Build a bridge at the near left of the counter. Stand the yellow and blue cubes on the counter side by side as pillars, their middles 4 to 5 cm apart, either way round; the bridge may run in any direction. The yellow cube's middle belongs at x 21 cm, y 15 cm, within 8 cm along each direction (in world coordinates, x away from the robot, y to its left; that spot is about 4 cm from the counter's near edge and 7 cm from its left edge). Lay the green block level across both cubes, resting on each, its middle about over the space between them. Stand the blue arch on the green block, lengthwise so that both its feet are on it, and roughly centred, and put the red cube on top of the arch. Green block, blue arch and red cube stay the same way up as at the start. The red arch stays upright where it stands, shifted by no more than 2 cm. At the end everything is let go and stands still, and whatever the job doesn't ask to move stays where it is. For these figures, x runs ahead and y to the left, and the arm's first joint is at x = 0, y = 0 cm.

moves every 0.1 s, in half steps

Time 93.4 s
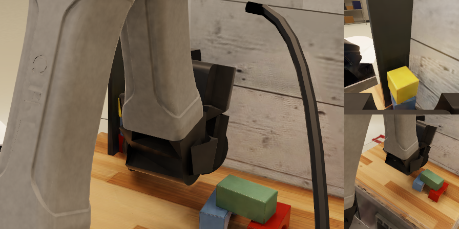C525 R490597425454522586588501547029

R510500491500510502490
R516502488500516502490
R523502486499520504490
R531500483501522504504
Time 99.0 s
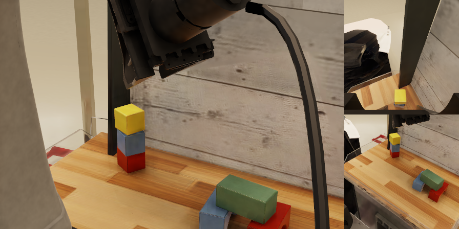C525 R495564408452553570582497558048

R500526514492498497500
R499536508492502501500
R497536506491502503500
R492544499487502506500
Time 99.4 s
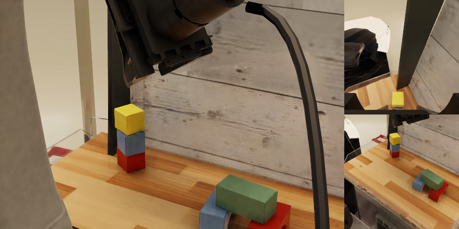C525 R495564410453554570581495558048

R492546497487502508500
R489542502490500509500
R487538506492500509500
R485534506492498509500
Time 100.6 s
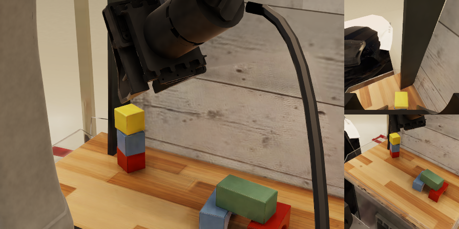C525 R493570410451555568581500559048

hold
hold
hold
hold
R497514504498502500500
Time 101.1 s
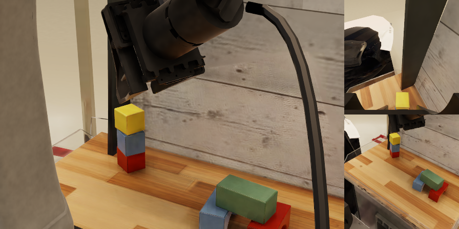C525 R492570411450554568581500559048

R493526507
R490536511
R492540511496502501500
R499528508494504501500
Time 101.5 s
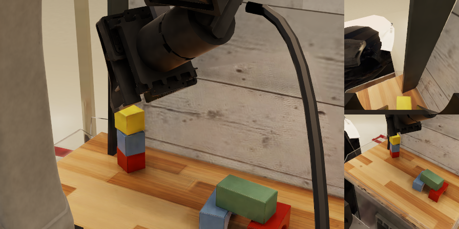C525 R490575413448553567580501560048

R501524506496504499500
R503520509
R501520506497504495500
R501522506496504497500
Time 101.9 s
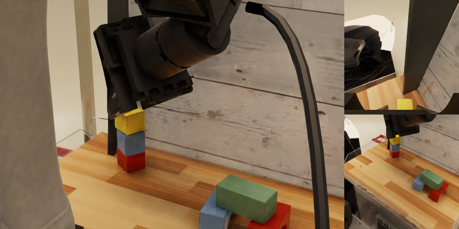C525 R489577414448553567580502560048

R505522507497504495500
R505520507497504495500
R505520507497504495500
R505518509499504496500
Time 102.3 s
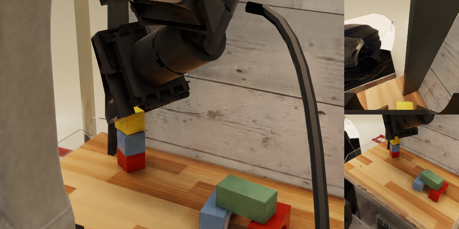C525 R488579415448553567580501561048

R507514505499504496500
R508510501497504495500
R510506502499504496500
R510506502499504496500
R510506502499504496500
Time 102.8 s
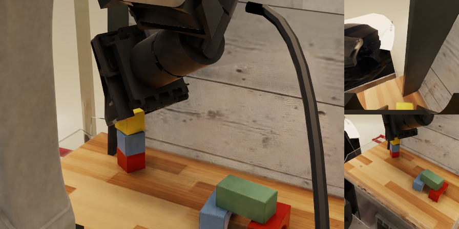C525 R488580416448553567580501560048

R510506502499504496500
R508506501
R506504499
R504502499
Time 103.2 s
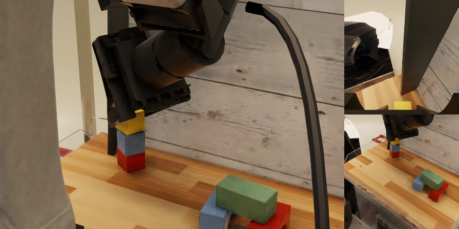C525 R489581416450554568580500559048

hold
hold
hold
R500500500500500500460
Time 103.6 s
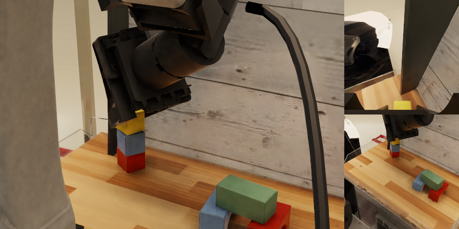C525 R489581416450554568581500559041

R500500500500500500460
R500500500500500500467
R500500500500500500477
R500500500500500500477
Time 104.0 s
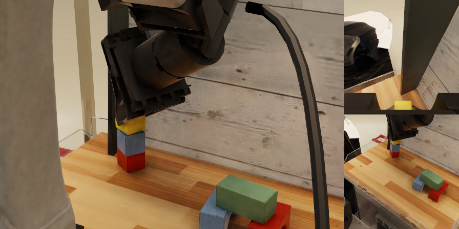C525 R489581416450554568581501559025

R500500500500500500477
R502458502513500494490
R503414505525500486490
R495414495524504488490
R486428486522506489490
R471480469508512499490
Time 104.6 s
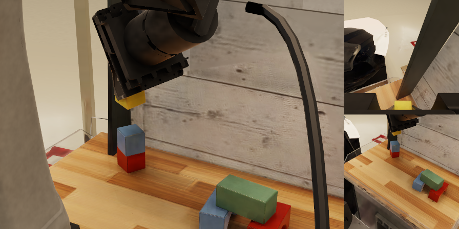C525 R488571414455549574582489557025

R463518457497518506490
R463528457493520507490
R466524462495522507490
R470516471499522506490
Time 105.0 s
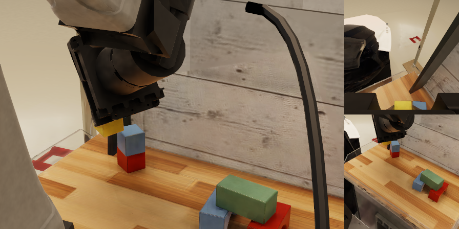C525 R482578407460550576586493550025

R472516471499522506490
R476518474497522506490
R480518476497522506490
R481516483499520506490
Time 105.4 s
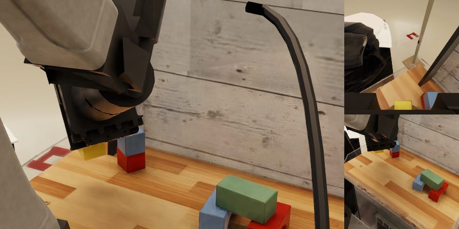C525 R477583403466551579591496542025

R480514485501518504490
R484520487497514506490
R490524488493510505490
R493524493493508503490
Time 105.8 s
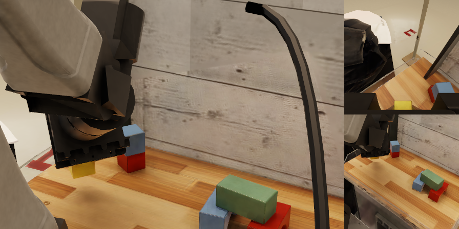C525 R475588400470553579593498536025

R493524495493504503490
R493522495493502503490
R496516497
R496512501
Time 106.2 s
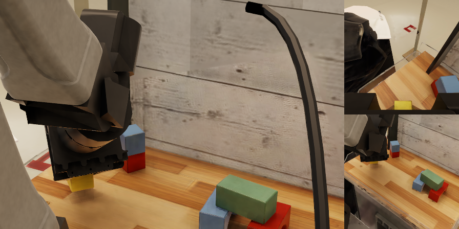C525 R474592399471555578594500535025

R496512501
R496512501
R496512501
R495508503504500501490
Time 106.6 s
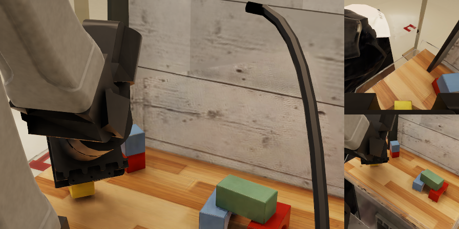C525 R474595399471555578594500535025

R495506503
R496502501
R496500501
R496496501
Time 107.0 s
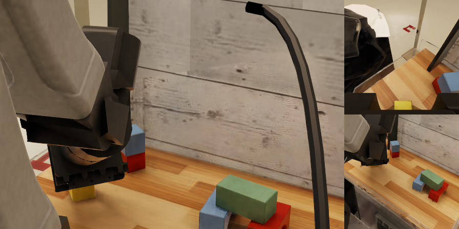C525 R474595399471554579594500534025

R496496501
R496496501
R496496501
R498496502
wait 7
R500498500500498500528
R500498500500498500528
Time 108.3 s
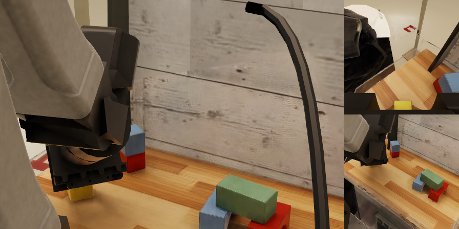C525 R474595399471554579594501535036

R500496502500500500526
R500496502500500500505
hold
hold
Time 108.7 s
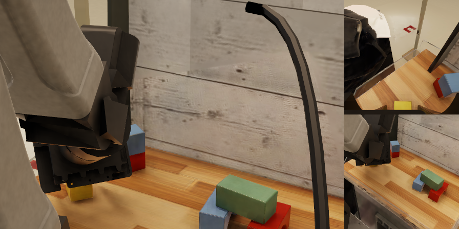C525 R474595399471554579594500535052

hold
hold
R501462506513500496500
R504424511525500494500
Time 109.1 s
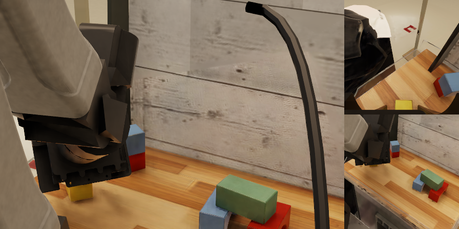C525 R474593399471552580594499535052

R520386528532494491500
R535376536528490488500
R558396542513488492500
R572414540501488492500
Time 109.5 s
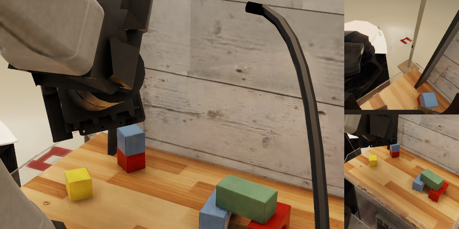C525 R479576403471547583593494536052

R574442533493486495500
R560462528492486497500
R550468527497488495500
R540478525498490498500
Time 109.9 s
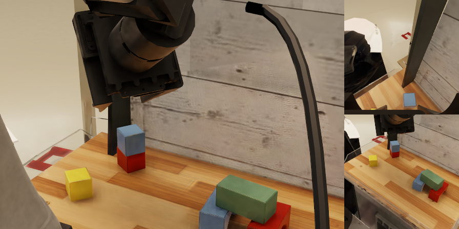C525 R488570406468554578592497540052

R538486525498492498500
R532500526498492498500
R523508530498492498500
R512518524498494498500
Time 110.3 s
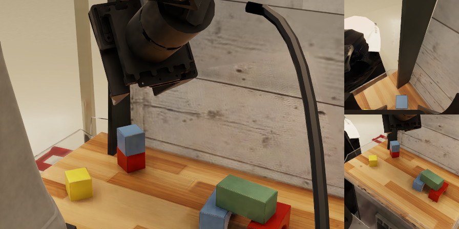C525 R492570409466556576590498543052

R506524515496496499500
R502524511
R503522509
R501524506496500499500
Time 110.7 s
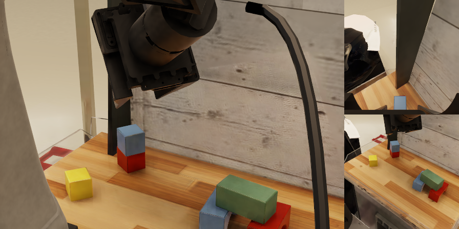C525 R492572410465556575590497543052

R498532500494500501500
R498538498491502503500
R499542496491502503500
R497542491489502504500
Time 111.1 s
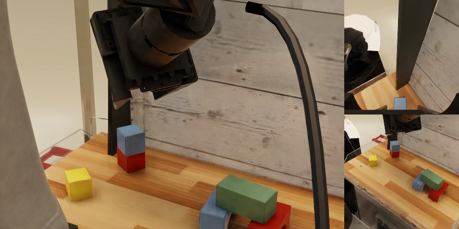C525 R492573411465556575590497544052

R499540492489502504500
R501534494491504503500
R501532494491504503500
R501530492491502503500
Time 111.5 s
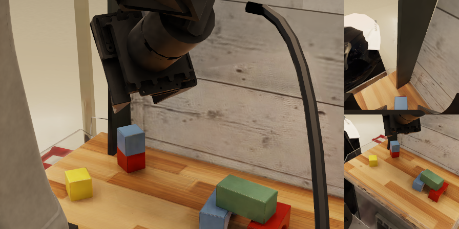C525 R492574411465556575590498544052

R501528494491502503500
R501526494494502501500
R501516496
R500506498
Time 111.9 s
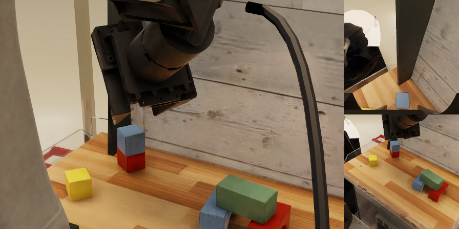C525 R492577410465558573590500543052

hold
hold
hold
R497512504498500502500
R495526507
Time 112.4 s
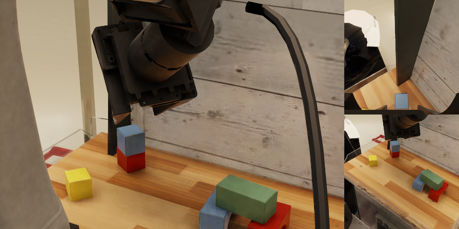C525 R492578411465558574590500543052

R492536511
R490538509
R493526505
R495520505
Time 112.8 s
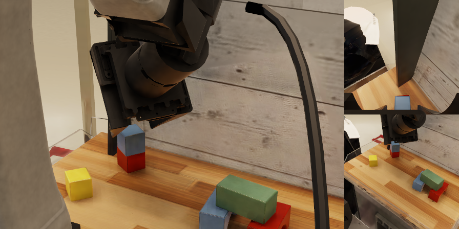C525 R490583412465559573590500543052

R497518506
R495516505
R495518503
R495516505
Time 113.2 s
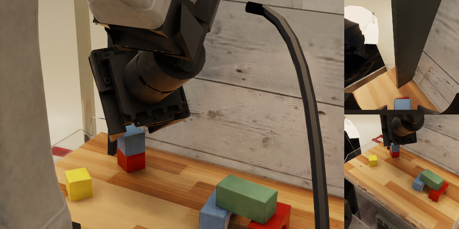C525 R490585414465559573590500543052

R497514506
R497514504500500500500
R497514506
R498510502
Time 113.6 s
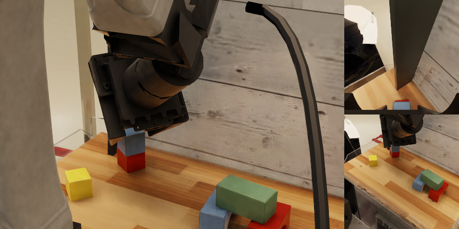C525 R489587415465558573590500543052

R498506500
hold
hold
hold
R500500500500498500460
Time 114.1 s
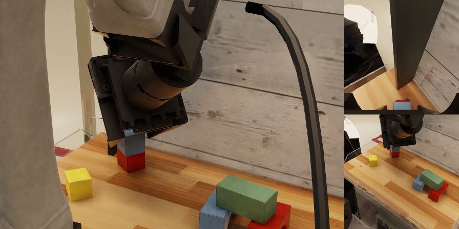C525 R489588415465558573590500543044

R500500500500498500460
R500500500500498500465
R500500500500500500476
R500500500500500500476
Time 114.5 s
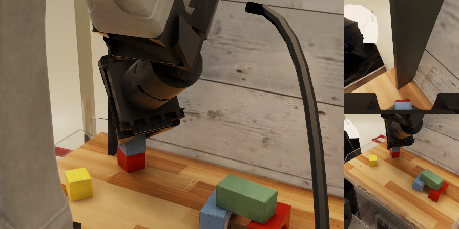C525 R489588415465559573590500543025

R500500500500500500476
R503452507513500494490
R506406513528500490490
R497402493526502490490
R488414472519502493490
R477460445506504499490
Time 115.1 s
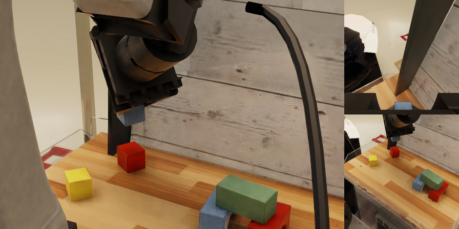C525 R488576413467552579590492543025

R471496432500506502490
R471510432498508502490
R472510437498508502490
R477508443500508502490
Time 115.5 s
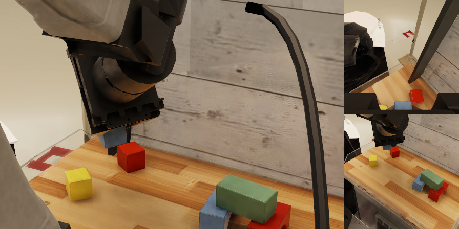C525 R483579402468554578591494541025

R479510446500508502490
R480514448498508502490
R480516452498508502490
R484518461498508502490
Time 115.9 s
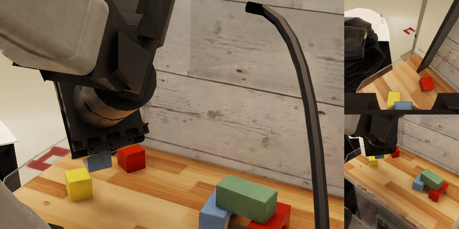C525 R480582394470555578592496538025

R485518467500506502490
R490528474495506503490
R493532483493504503490
R496532489493504503490
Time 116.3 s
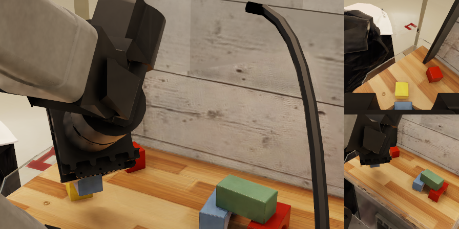C525 R478587390470557576593499537025

R497528493493504503490
R499518494
R500514498
R502512502
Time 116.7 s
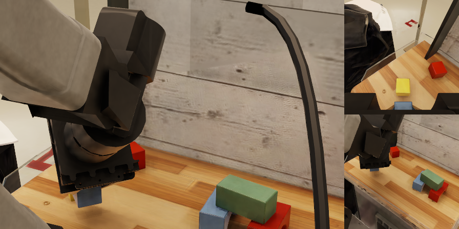C525 R478591389470559575593501536025

R500518500
R500520498
R500518498
R500512500502500498490
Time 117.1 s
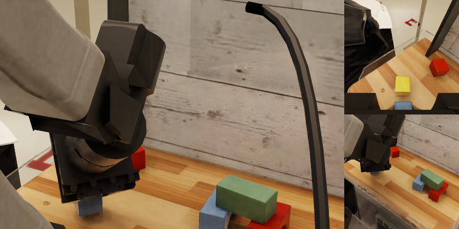C525 R478594389470559575593501536025

R500508500
R500504500
hold
hold
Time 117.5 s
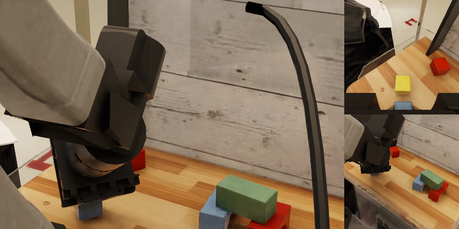C525 R478595389470559575593501536025

hold
hold
R500500500502502498528
R502498502502502500528
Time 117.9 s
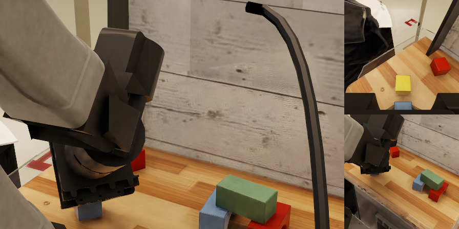C525 R478595389471559575593501536036

R502498502500502500526
R502496502502500500505
R502496502
R502496502
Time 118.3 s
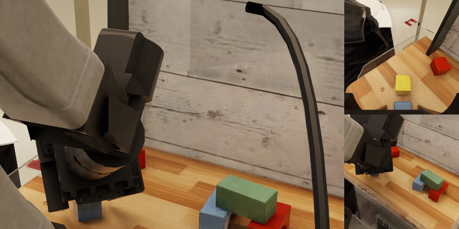C525 R478595389471559576593501536052

R502496502
R502496502
R501460504515500494500
R503424509528498488500
R527398509531502487500
R549394508524508488500
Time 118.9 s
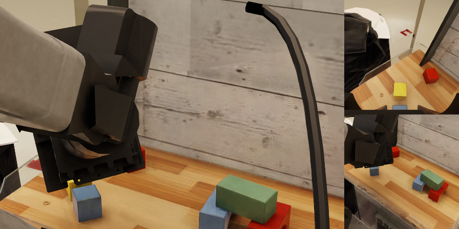C525 R480585389475551582594493533052

R573412500513520492500
R582424495508530491500
R558452491503524494500
R557464485498528498500
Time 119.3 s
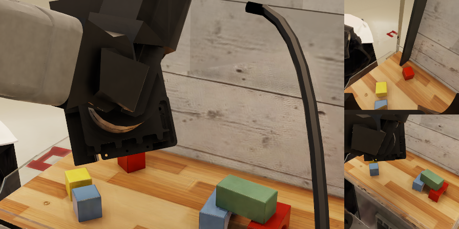C525 R489577386487550586598491520052

R568464479494534501500
R581462477491542503523
R581464477491544503523
R577478476487546506511
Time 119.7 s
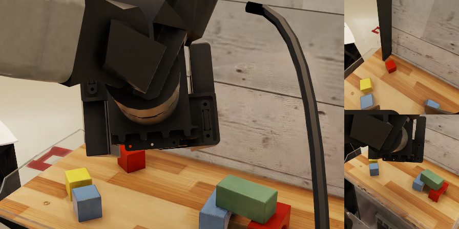C525 R500574382503555584600494500076

R573494474482548511500
R571490475484548510500
R571482475489550506500
R568476479491550505500
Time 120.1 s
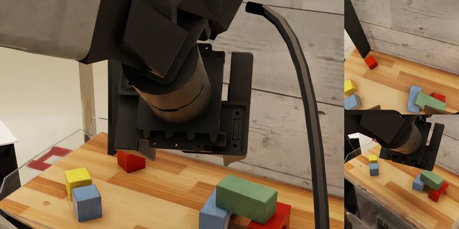C525 R509574378519562577597498478074

R566476479491550505500
R560480480489550506500
R556482481489550506500
R548484490491546505500
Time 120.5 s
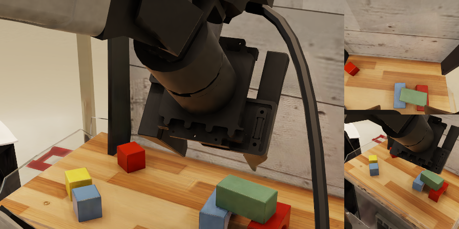C525 R516573375533567567590500457074

R541484499493542503500
R533496499495532503500
R524502502495522503500
R520506503498516502500
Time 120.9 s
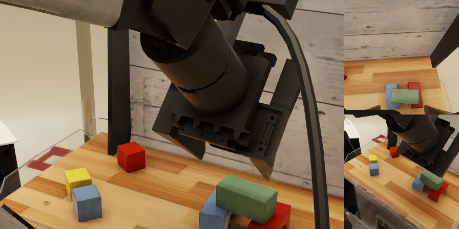C525 R519575374540570560583500444074

R515502505498510500500
R510504504498506500500
R504510501
R500516500495502503500
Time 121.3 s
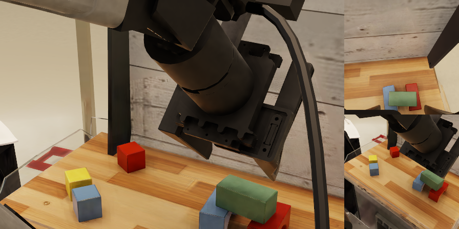C525 R520575375542569559581500442074

R498522498495502503500
R496524497495500505500
R494522497495500505500
R494518497495500503500
